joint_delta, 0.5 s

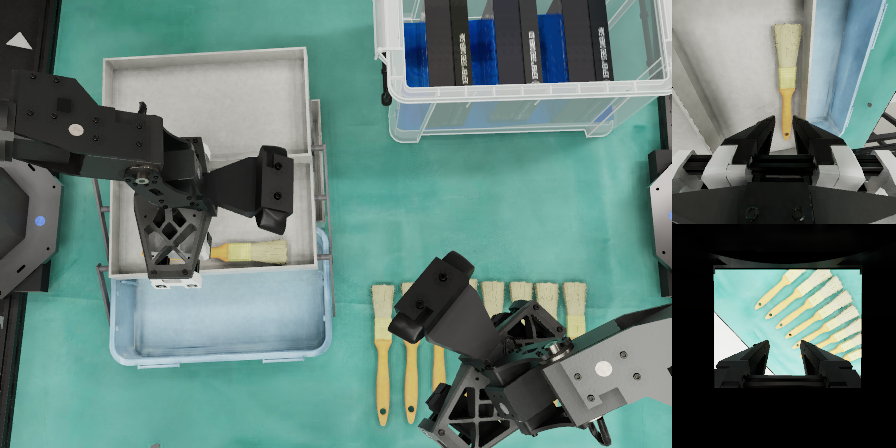R joints 29 5 16 -5 58 72, -185 -110 146, -4 22 -98, 75 -64 -17, 39. L joints 1 -5 34 -14 63 6, -39 175 112, -20 1 -98, -98 -3 20, 22. Camera -150 0 799, 18 3 -98, 1 -100 -2

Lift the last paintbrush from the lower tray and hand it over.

R450582381482486309501 L495510513493479508499
